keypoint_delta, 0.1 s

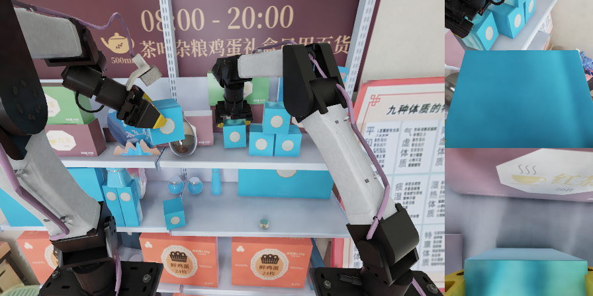R 32 297 749, 1 85 52, 100 -5 6, 69. L -157 180 511, 74 59 33, 41 0 -91, 70. Camera 670, -1 47 88, 100 2 0

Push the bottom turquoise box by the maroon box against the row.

R481473459544487519464498501 L500500500484500536516499464
